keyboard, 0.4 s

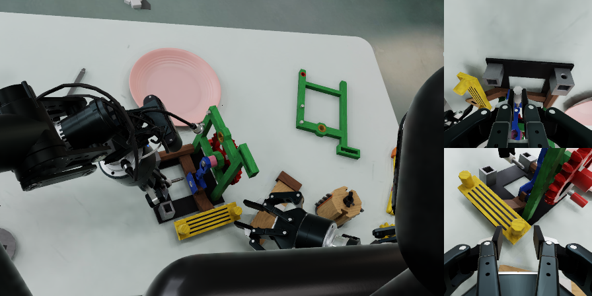R 267 808 308, -73 54 42, 37 -21 91, 40. L 106 796 349, 49 86 14, -41 9 91, 12. Camera 857, 23 85 47, 96 -27 0

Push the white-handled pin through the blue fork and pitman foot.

R> a5 f3 w2 x38 L> x12
